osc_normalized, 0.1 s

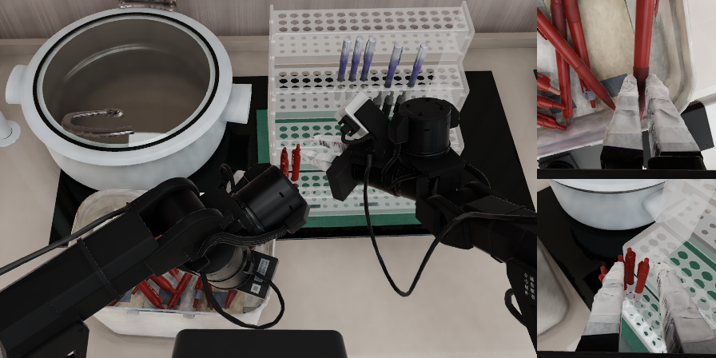R 456 -75 181, 55 74 -40, 79 -61 -5, 27. L 271 24 173, 23 -13 -97, -35 -94 4, 8. Camera -1 -4 854, 52 -1 -86, 0 -100 2

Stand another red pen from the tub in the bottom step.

[-0.085, -0.044, 0.114, 0.067, 0.092, -0.035, 0.33, 0.028, -0.034, 0.076, -0.078, -0.087, -0.051, 1.00]
